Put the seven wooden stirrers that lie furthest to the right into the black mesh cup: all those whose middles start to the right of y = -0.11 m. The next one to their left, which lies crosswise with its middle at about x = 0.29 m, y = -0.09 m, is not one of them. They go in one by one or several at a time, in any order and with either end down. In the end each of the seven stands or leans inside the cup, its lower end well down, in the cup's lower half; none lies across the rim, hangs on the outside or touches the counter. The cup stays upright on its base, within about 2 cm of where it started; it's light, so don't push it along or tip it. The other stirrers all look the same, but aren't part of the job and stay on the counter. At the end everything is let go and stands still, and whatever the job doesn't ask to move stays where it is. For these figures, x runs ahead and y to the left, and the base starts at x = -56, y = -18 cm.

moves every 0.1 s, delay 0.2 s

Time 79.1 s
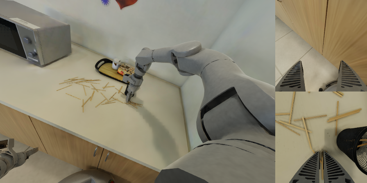C538 R534659406499600500550501587011e566535343 L403709312477585547589499545119e449605198 E467545

R501503500
R501503500
R501503499
R500502499499499499495
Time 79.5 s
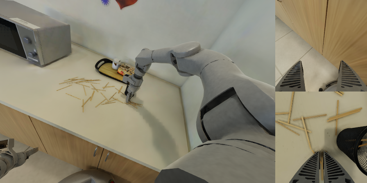C538 R534660407500600500550500587011e565536343 L403709312477585547589499545119e449605198 E467545

R500502500499499499495
R501502500
R503502499
R503501499
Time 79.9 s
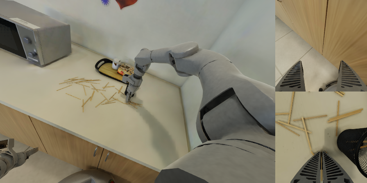C538 R533660407500600499549501587003e564536344 L403709312477585547589499545119e449605198 E467545

R502501499
R501501499500500500496
hold
hold
